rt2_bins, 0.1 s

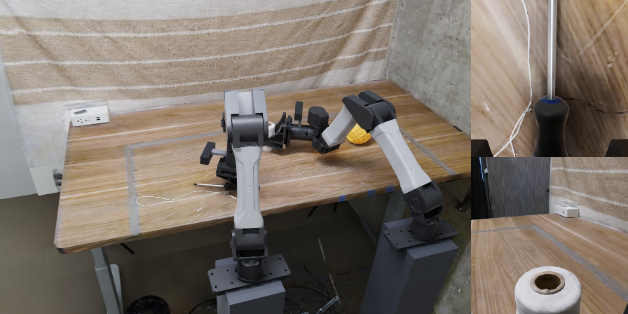R 534 19 35, 42 91 0, 91 -42 1, 47. L 306 158 18, -1 7 -100, 89 -45 -4, 30. Camera -654 472 832, 79 -23 -57, -28 -96 0

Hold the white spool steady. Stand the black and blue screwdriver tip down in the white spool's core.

0 128 128 128 128 128 128 115 128 128 126 128 128 128 255
